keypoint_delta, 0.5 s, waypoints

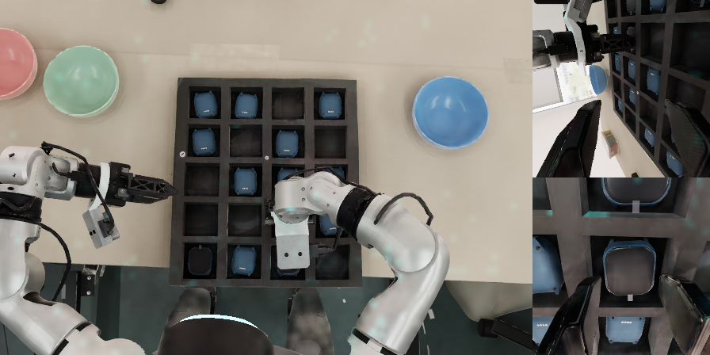R 38 945 147, 0 100 -1, -100 0 -2, 43. L -151 849 168, 88 47 -6, -47 88 6, 48. Camera 987, 0 97 22, 100 0 0

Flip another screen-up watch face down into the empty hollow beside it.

R499501501497500499507501500 L500500500498504500502496499
